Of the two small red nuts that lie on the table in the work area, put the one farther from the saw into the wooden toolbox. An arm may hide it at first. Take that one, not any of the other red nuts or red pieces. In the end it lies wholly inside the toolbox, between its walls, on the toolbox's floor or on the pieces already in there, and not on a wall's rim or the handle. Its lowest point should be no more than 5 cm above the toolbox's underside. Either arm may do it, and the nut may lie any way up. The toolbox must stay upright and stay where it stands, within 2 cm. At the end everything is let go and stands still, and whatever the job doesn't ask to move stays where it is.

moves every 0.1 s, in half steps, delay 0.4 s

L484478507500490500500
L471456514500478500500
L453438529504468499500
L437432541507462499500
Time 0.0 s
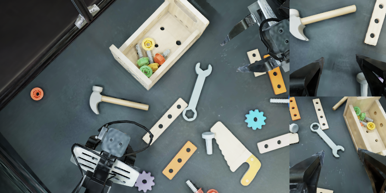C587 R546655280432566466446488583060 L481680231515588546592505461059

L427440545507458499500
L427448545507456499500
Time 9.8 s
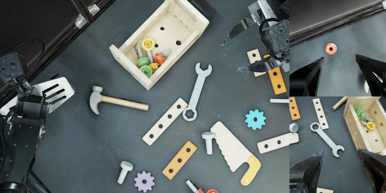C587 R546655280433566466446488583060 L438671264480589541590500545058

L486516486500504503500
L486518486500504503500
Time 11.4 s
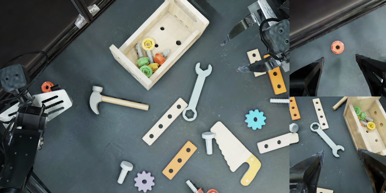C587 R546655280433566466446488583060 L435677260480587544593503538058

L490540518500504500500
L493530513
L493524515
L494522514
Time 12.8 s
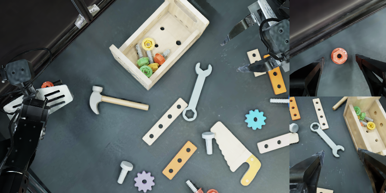C587 R546655280433566466446488583060 L433687265481587545594503534058

L500502506
L497504506
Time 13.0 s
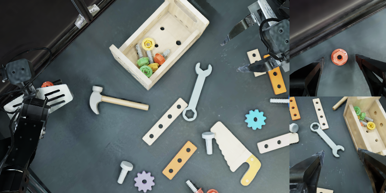C587 R546655280433566466446488583060 L432688265481587545594503534058

L500500506
hold
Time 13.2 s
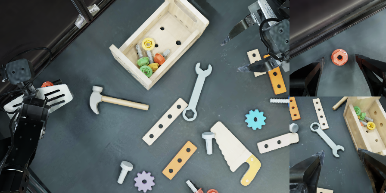C587 R546655280433566466446488583060 L432688265481587545594503534058

hold
hold
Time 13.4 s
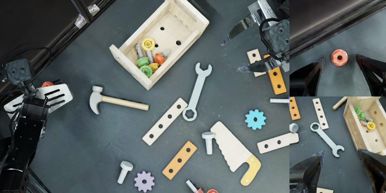C587 R546655280433566466446488583060 L432688265481587545594503535058

hold
hold
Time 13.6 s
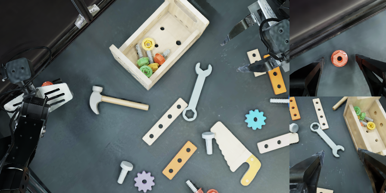C587 R546655280433566466446488583060 L432688266481587545594503535058

hold
L500500500499500501460
L500500500499500501460
L500502500499500501460
L503500500500502500475
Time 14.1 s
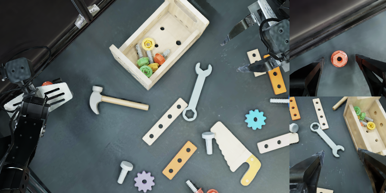C587 R546655280433566466446488583060 L432688266481587545594503535058

L504498501500502500478
L501498501500500500478
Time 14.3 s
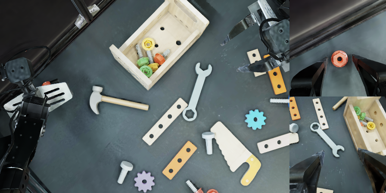C587 R546655280433566466446488583060 L432688266480587545593503536026

L500500500500500500478
hold
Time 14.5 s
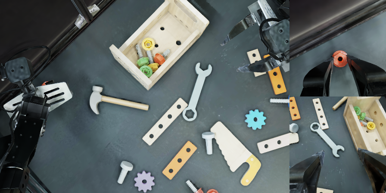C587 R546655280433566466446488583060 L432688266480587545593503536023

hold
hold
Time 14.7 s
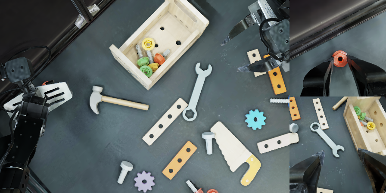C587 R546655280433566466446488583060 L432688266480587545593503536023

hold
L504466501
L504432501500498497490
L524392510499496493490
L541370519499490487490
L567370527499488484490
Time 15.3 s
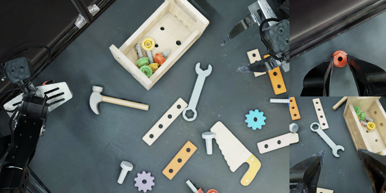C587 R546655280433566466446488583060 L432688265480588544593503536023

L584378530497488483490
L601394536497488483490
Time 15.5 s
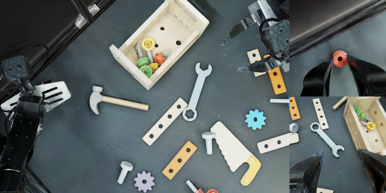C587 R546655280433566466446488583060 L432681266481589542593502537023

L611404540496486482490
L603428537496488484490
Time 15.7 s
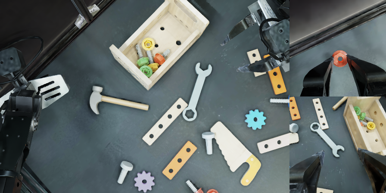C587 R546655280433566466446488583060 L437670268483590540591499541023

L589454531495492486490
L579466527496492487490
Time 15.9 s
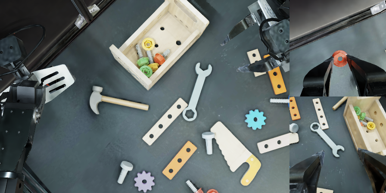C587 R546655280433566466446488583060 L445662271486591538589495545023

L555478519496494493490
L558480519497494491490
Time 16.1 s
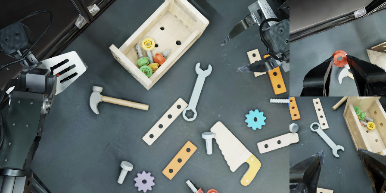C587 R546655280433566466446488583060 L452656274488592537587492548023

L567480524496492490490
L576480527496490487490
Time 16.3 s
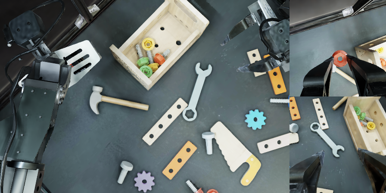C587 R546655280433566466446488583060 L461651277492593535585488551023

L560482519497494491490
L562486521497494491490
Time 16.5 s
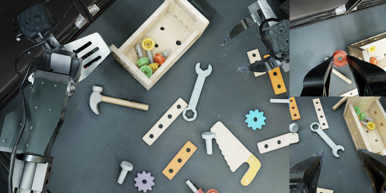C587 R546655280433566466446488583060 L466650279493594534584487553023

L566488525497492491490
L579490530496492490490
